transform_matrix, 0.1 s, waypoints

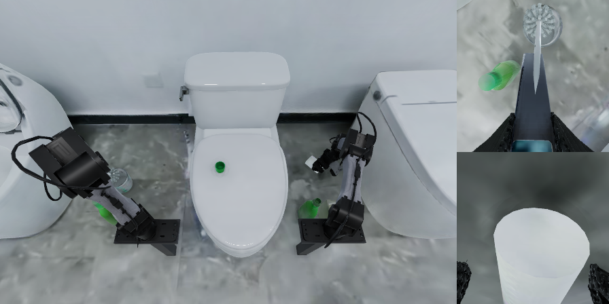R 448 -468 50, 19 20 -96, -72 70 0, 93. L 226 546 397, 22 21 -95, 69 -73 0, 26. Camera -195 38 1228, 52 0 -85, 0 -100 0
right matrix: -0.671 -0.718 0.188 0.448 -0.689 0.697 0.201 -0.468 -0.275 0.005 -0.961 0.050; gripper: 0.093
left matrix: 0.692 0.686 0.224 0.226 0.652 -0.727 0.213 0.546 0.309 -0.001 -0.951 0.397; gripper: 0.026

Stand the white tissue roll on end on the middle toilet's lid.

right matrix: -0.685 -0.710 0.165 0.450 -0.679 0.704 0.210 -0.462 -0.265 0.032 -0.964 0.030; gripper: 0.094
left matrix: 0.732 0.667 0.138 0.212 0.658 -0.745 0.110 0.527 0.176 0.010 -0.984 0.392; gripper: 0.000
